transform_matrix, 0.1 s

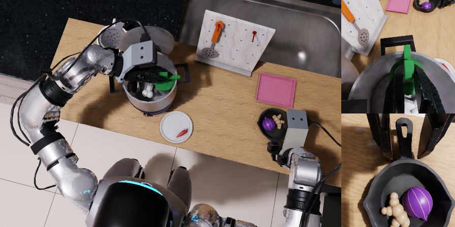R 263 -300 32, 39 11 -92, -26 96 0, 33. L 317 43 173, 25 -83 -50, -95 -30 2, 11. Camera 66 -52 848, 24 7 -97, 29 -96 0
right matrix: -0.884 -0.264 0.387 0.263 -0.241 0.964 0.109 -0.300 -0.402 0.003 -0.916 0.032; gripper: 0.033
left matrix: 0.166 -0.953 0.253 0.317 -0.476 -0.302 -0.826 0.043 0.864 0.017 -0.504 0.173; gripper: 0.011

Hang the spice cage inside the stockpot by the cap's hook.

right matrix: -0.886 -0.257 0.387 0.263 -0.234 0.966 0.107 -0.300 -0.401 0.004 -0.916 0.033; gripper: 0.000
left matrix: 0.177 -0.947 0.268 0.320 -0.474 -0.320 -0.820 0.045 0.863 0.018 -0.505 0.171; gripper: 0.030
